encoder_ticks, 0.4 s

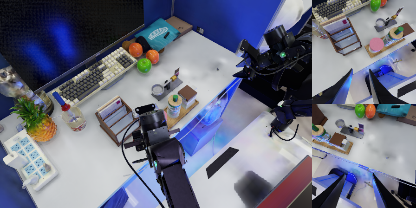R joints 2 51 50 -49 -16 -19, 255 -247 184, 58 28 -76, 44 -90 0, 56. L joints -22 54 53 -50 -2 1, 252 213 181, 57 -22 -79, -36 -93 0, 37. Camera 18 368 766, 44 -35 -83, -62 -78 0
2067,2626,2620,1486,1866,1827,56,1799,2657,2650,1484,2030,2062,37

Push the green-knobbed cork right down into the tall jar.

2067,2626,2620,1486,1866,1827,56,1913,2581,2623,1446,2081,2113,38
